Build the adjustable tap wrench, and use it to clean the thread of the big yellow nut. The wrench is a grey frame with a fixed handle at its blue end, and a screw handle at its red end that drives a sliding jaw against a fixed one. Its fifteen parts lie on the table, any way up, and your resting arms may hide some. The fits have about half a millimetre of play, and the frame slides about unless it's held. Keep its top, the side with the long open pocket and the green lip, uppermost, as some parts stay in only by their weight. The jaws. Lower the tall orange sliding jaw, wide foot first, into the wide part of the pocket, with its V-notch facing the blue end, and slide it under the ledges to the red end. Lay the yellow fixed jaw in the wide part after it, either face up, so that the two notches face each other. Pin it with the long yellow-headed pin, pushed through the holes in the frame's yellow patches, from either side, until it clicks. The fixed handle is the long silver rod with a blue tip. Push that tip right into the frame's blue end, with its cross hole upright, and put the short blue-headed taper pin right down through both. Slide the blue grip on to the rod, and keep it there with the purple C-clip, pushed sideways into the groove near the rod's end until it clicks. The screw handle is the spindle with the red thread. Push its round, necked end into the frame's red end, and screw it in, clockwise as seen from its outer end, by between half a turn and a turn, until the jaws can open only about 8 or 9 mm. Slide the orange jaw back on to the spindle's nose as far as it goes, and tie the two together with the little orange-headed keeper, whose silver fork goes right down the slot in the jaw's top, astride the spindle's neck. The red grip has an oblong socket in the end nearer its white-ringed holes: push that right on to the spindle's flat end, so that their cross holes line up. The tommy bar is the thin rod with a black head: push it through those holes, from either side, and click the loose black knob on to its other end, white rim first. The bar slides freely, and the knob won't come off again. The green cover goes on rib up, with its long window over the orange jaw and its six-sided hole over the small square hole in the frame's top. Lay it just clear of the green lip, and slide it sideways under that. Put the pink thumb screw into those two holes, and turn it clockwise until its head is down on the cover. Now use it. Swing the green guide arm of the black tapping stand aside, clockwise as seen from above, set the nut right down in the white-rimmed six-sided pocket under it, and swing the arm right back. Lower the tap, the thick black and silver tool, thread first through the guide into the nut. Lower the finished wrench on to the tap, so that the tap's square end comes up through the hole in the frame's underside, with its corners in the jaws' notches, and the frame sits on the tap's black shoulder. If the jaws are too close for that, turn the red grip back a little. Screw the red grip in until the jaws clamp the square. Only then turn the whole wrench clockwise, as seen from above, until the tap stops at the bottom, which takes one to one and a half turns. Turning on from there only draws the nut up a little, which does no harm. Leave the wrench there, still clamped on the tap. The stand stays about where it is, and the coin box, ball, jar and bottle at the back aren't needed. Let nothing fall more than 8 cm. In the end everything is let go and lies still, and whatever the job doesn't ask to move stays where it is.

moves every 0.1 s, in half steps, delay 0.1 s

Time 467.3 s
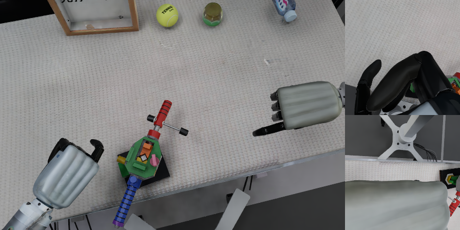C571 R558648292483593468407474475093e622571275 L452653276493589545581479555070e420584239

L530508452501506506512
L541512440499508506507
L527510457497504503500
L526510459497504503513
L533512448501508506513e489524469
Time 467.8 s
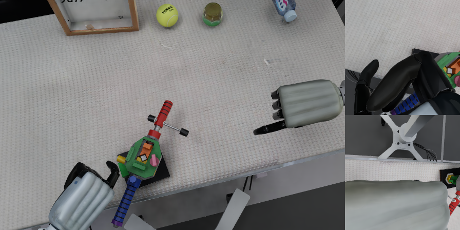C571 R558648292483593468407474475093e621572275 L459655265490589545585483550081e417589234

L542518438499510506508e489532462
L526512461499504504500
L528512460497506503507
L533518448500510510507
L540524438498510510505
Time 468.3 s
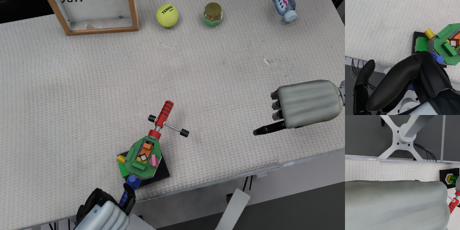C571 R557648292483593468407474475093e621572275 L467658253487587547589489544091e416595228

L526514463497506503500
L522522468498510508500
L526536463500516516500
L515550471498512510500
L500552490
